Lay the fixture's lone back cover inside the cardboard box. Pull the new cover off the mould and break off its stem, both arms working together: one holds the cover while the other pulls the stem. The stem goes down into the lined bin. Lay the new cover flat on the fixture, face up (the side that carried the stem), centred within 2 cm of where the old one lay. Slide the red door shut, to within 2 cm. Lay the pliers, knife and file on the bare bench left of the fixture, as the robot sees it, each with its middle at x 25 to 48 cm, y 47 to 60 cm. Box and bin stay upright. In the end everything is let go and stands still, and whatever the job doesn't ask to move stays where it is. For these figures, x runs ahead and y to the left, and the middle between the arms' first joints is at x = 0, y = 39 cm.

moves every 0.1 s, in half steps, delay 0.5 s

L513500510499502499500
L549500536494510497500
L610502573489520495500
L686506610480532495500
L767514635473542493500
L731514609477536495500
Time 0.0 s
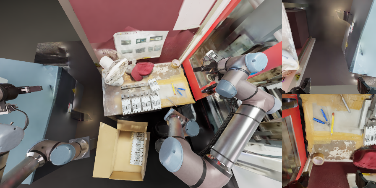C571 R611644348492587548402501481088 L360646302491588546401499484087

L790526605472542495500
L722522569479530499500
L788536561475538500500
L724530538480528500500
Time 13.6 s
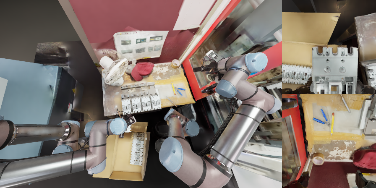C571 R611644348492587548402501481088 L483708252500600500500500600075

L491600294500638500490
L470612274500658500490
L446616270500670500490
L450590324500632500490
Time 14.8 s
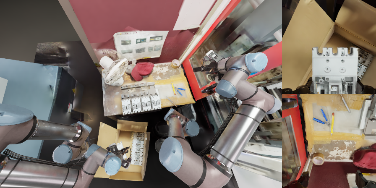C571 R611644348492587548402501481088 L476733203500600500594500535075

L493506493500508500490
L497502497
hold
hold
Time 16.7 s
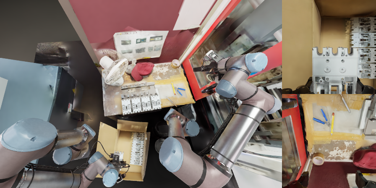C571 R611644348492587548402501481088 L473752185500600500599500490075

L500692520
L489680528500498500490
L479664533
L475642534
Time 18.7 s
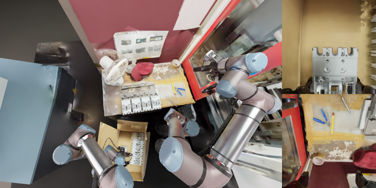C571 R611644348492587548402501481088 L477813188500600500600500492075

L500518500
L500512500500498500514
L500508500500498500513
L500504500500498500513
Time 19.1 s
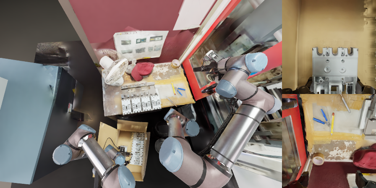C571 R611644348492587548402501481088 L477817188500600500600500492075

L500502500500498500513
L500500500500500500513
hold
hold
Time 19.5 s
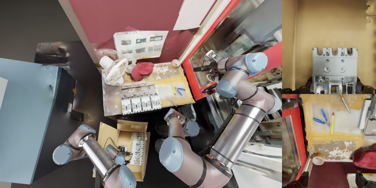C571 R611644348492587548402501481088 L477820188500600500600500492075

hold
hold
hold
hold
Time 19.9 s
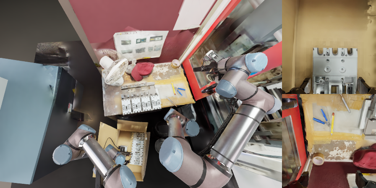C571 R611644348492587548402501481088 L477820188500600500600500493088

hold
R500500500500500500467 L500490500
R500500500500500500467 L500482500
R500500500500500500467 L500474500
L500472500
R500500500500500500478 L500472500
R500500500500500500494 L500474500
L500476500
L500478500
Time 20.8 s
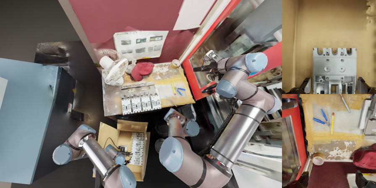C571 R611644348492587548402501481082 L477819188500600500600500493088

L500480500
L500482500
L500482500
L500484500
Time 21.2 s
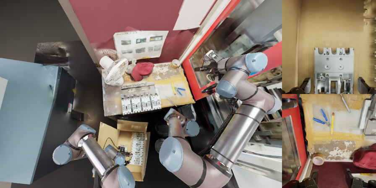C571 R611644348492587548402501481055 L477816188500600500600500493088

L500486500
L500488500
L500490500
L500490500
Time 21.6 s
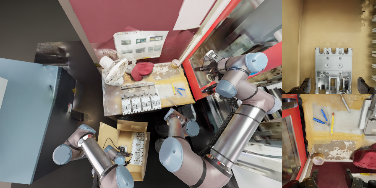C571 R611644348492587548402501481054 L477813188500600500600500493088

L500492500
L500492500
L500492500
L500492500
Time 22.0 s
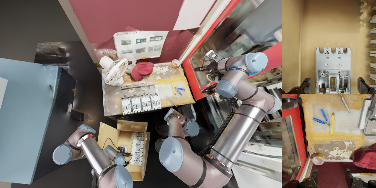C571 R611644348492587548402501481054 L477811188500600500600500493088

L500492500
L499492501
L499492501
L499492501
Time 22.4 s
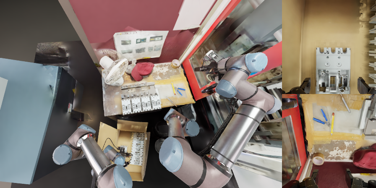C571 R611644348492587548402501481054 L477810188500600500600500493088

L500492500
L500494500
hold
hold
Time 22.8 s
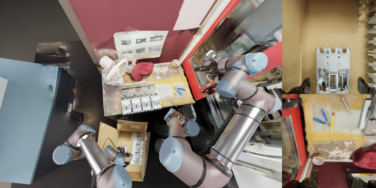C571 R611644348492587548402501481054 L477809188500600500600500493088

hold
hold
L501496499
L507486493
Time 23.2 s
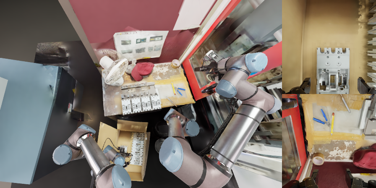C571 R611644348492587548402501481054 L477808188500600500600500493088

L515468487
L525446477
L533420468
L539394460
L540370455
L536346457
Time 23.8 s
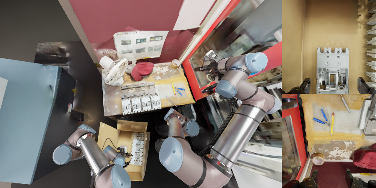C571 R611644348492587548402501481054 L478807187500600500600500493088

L530326460
L521310467
L507296476
L493288487
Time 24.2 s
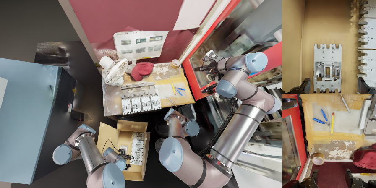C571 R611644348492587548402501481054 L481799184500600500600500493088

L476286499
L461288512
L447296524
L436308535
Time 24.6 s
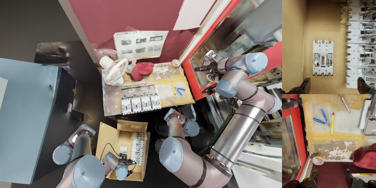C571 R611644348492587548402501481054 L485779180500600500600500493088

L429326542
L424346547
L426368548
L432390545
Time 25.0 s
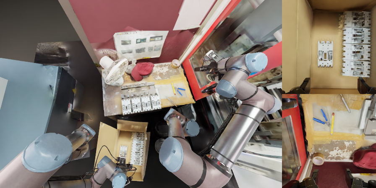C571 R611644348492587548402501481054 L483753179500600500600500493088

L443414539
L457438530
L473462519
L485478510
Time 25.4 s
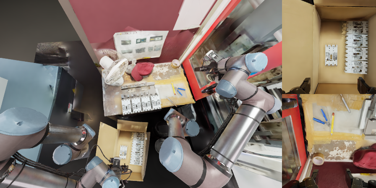C571 R611644348492587548402501481054 L475732184500600500600500493088

L493488504
L497494500
L500496497
L500498497
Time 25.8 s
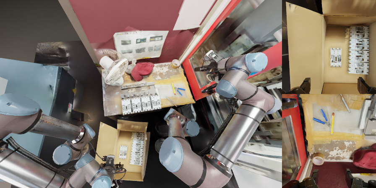C571 R611644348492587548402501481054 L468721189500600500600500493088

L501498496
hold
hold
hold
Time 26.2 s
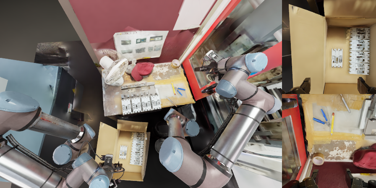C571 R611644348492587548402501481054 L466719190500600500600500493088

hold
hold
hold
R510500490499506499500
R533500463497524497500
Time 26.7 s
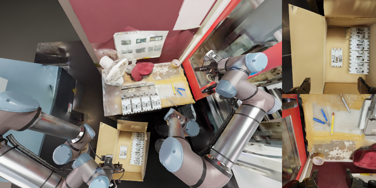C571 R611644348492587548402501481054 L466718190500600500600500493088

R565502421491550495500
R595504367489582492500
R615508314487612488500
R620514266486638483500
R591512307488614486500
R577518282490626485500
R554522266493636482500
R532528245494650477500
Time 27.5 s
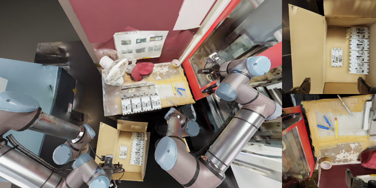C571 R618644340502589546400503499054 L466718190500600500600500493088

R516524296497620480500
R494528302497618477500
R477528322497610477500
R469526339498602479500
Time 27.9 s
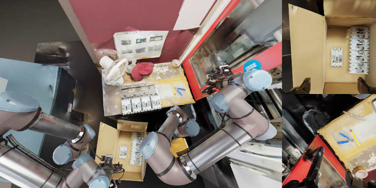C571 R631646314529590533413510548054 L466718190500600500600500493088

R469522373498582482500
R476516416500556486500
R484510451500534492500
R491506475500518494500
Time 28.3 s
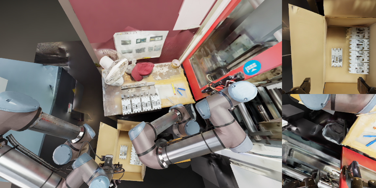C571 R634649287549587509452518586054 L466718190500600500600500493088

R496504487500508497500
R497502494
hold
hold
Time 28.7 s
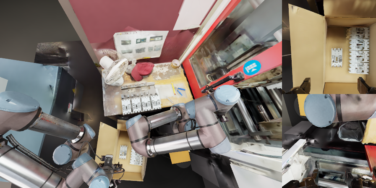C571 R631651271555583490487521597054 L466718190500600500600500493088

hold
R503500503
R514498508503502500500
R530496515507506498500
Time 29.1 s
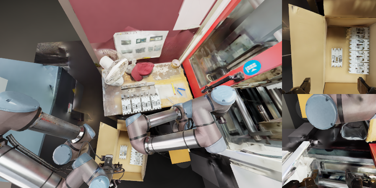C571 R630652269556582487493521598054 L466718190500600500600500493088

R550494526513510496500
R573494537518514495500
R594492546524518492500
R617494554528522491500
R637494560532524490500
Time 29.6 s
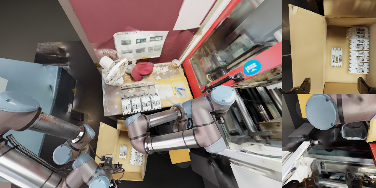C571 R630652269556582487493521598054 L466718190500600500600500493088

R653498564537528488500
R668502565541530487500
R681508563545532485500
R691514559549534484500
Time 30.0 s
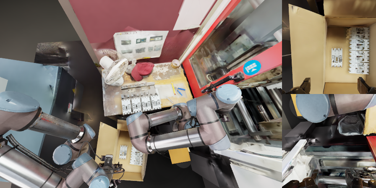C571 R638651273557581489499514599054 L466718190500600500600500493088

R696520553551536482500
R700526546553536482500
R702532539553536482500
R699540530556536482500
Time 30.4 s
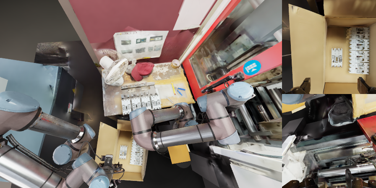C571 R655650280561579494511499599054 L466718190500600500600500493088

R693546522556536482500
R684552514558534481500
R673556505558532481500
R660560498556532482500
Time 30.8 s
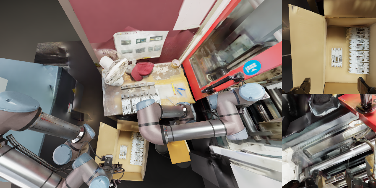C571 R679652287566575501524477594054 L466718190500600500600500493088

R646562490556530482500
R630562486555528483500
R616562481552526483500
R599560478551524485500
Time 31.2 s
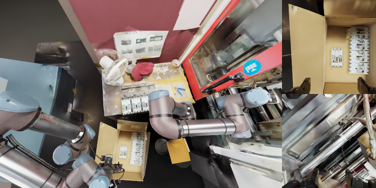C571 R702658290572569508535454582054 L466718190500600500600500493088

R584558476548522485500
R570556476546518486500
R558552478544516486500
R546548478541514487500
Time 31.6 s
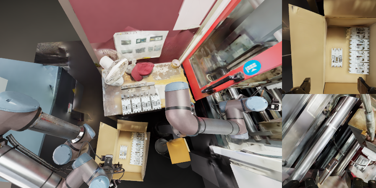C571 R720665290579560513540434563054 L466718190500600500600500493088

R536542480537512488500
R527536481532510490500
R520530485527510492500
R514526488523508494500
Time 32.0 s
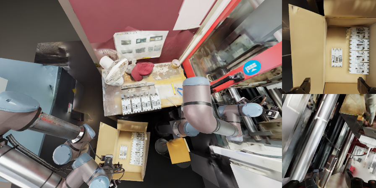C571 R731672287584552517541420544054 L466718190500600500600500493088

R510520490517506494500
R507514493513504496500
R504510496508502497500
R503506497
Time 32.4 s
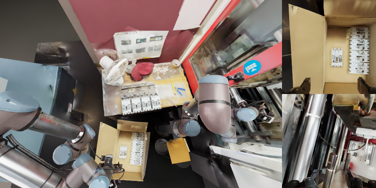C571 R736677284587545520539412529054 L466718190500600500600500493088

hold
hold
hold
hold
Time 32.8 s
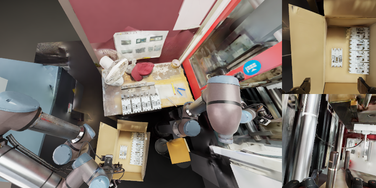C571 R737679283589541521537409521054 L466718190500600500600500493088

hold
hold
hold
R510492504500498497500
